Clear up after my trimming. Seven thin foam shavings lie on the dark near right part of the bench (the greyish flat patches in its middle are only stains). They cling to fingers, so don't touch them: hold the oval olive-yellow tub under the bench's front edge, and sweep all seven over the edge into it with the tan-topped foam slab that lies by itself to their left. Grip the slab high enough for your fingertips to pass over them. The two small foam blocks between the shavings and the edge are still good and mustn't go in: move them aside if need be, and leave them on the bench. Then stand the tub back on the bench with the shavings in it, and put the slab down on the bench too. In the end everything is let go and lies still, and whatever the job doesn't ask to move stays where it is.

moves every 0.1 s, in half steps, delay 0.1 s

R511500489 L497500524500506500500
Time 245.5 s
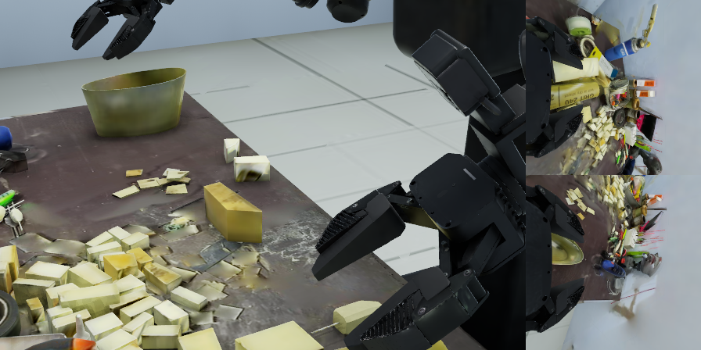C526 R422588538444559441428501570083e538564577 L506587360420558485481500598083e608577421

R525500477502498498500 L496502550500512500500
R536502468506496497500 L493504570500524498500
R539502467509494495500 L494506576500534498500
R543502465511492495500 L494506574498538498500
R543502467513492496500 L496508574498538498500e547472468
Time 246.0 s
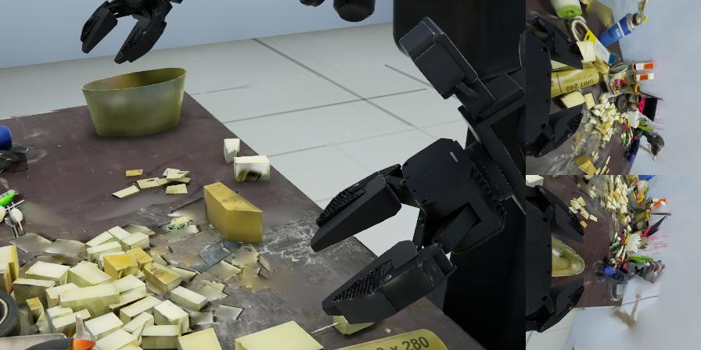C526 R429588532447563443427500568083e540564578 L505587374419558499500501600083e613575420

R543504467513492494500 L496508574500538498500e544472459
R543504467513490494500 L499510570501538496500
R543504467513490494500 L499510570499538496500
R544506469511492493500 L496508574498538498500
R546506470511492495500 L496508576500540498500
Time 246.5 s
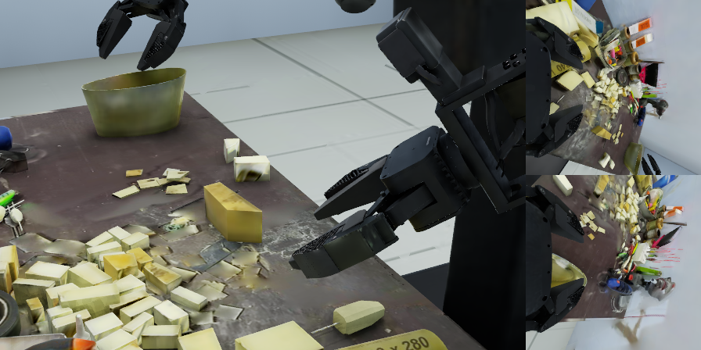C526 R439589524455571447422497563083e540560581 L503588392424560525533502594083e621569411

R546508472513492496500 L496508574501540496500
R546508472513490494500 L495506572498538498500
R546508474513490494500 L493504572498538500500
R544510475513492494477 L494508574500540498500
R543510477511492493477 L495508572498540498500
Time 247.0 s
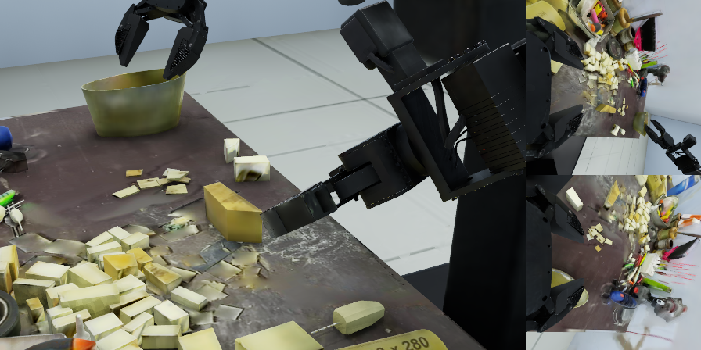C526 R450591518462579452418495557082e537558584 L502589410438561549563502578083e619567400

R541508477511490495480 L495508572498532498500
R541508479511490495490 L495508572500526498500
R541508479511490493500 L493510572500516500477
R539508481511492493500 L491510569500508500477
R536508487515494494500e431428548 L494508576500510500480
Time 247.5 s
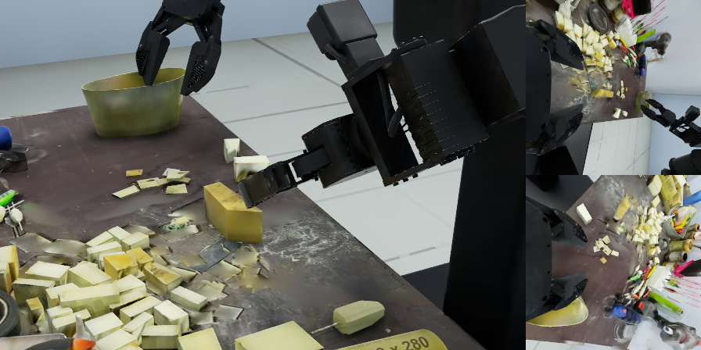C526 R461594513470585456413495549060e531554587 L500592427450562560578502562076e612567392

R529506494517496494500e403412548 L494508574500514500489
R529502498519496494500e396414541 L495510570500516500500
R535496494519494494500e395416531 L495510568500518500500
R537496493519492492500e398408525 L496512564500518500500
R537500495519492492500e404400522 L494512560498518500500
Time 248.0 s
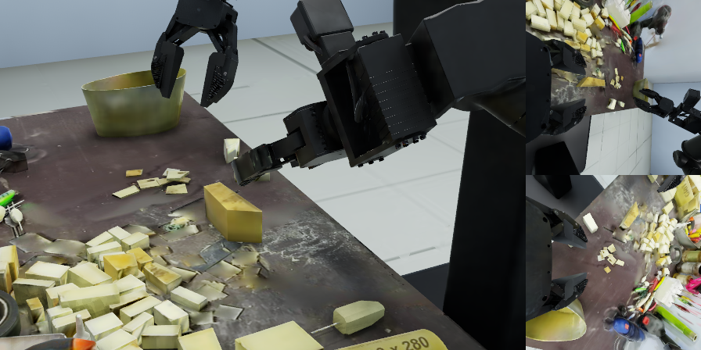C526 R468598510476590463410494544060e519542593 L499594445458562566585501552060e605569390

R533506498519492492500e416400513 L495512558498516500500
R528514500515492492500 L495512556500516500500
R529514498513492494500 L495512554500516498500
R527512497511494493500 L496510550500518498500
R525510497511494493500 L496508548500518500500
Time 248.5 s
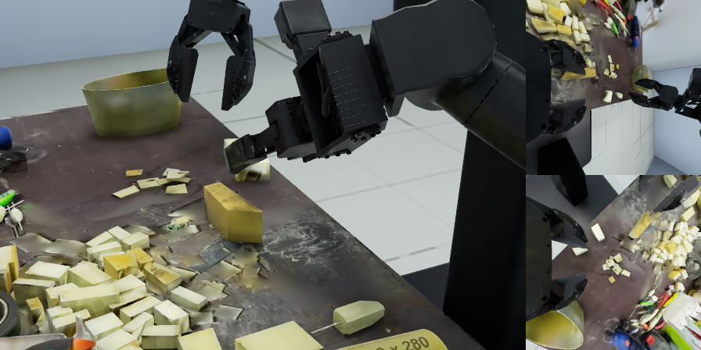C526 R476599509484595474407494536060e499521594 L498597458469563571592501540060e594572389

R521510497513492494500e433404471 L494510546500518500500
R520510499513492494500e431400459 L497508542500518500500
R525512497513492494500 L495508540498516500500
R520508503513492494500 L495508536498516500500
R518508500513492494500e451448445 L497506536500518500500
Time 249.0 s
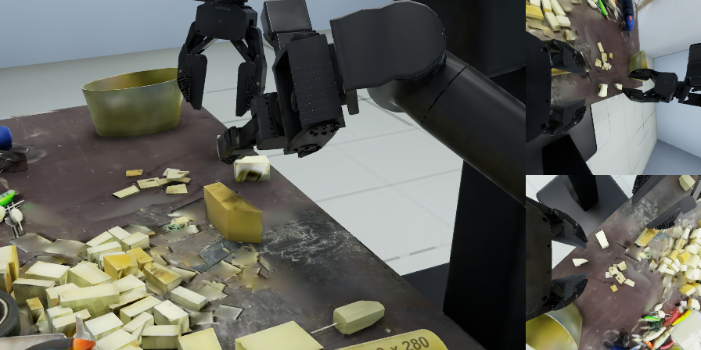C526 R481601508490598483405495529060e484500586 L497600469480564574597501526060e584574390

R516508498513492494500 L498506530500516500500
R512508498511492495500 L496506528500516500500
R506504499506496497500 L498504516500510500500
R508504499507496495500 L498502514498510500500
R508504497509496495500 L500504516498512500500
